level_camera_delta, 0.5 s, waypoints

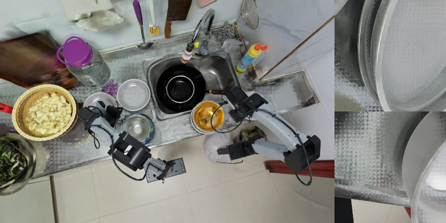R 365 964 222, 20 97 11, 79 -22 57, 26. L -245 997 246, 34 75 57, 38 -67 64, 15. Camera 1085, 0 97 23, 100 0 0

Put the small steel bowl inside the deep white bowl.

R422493495494506513501 L496493476491518526499
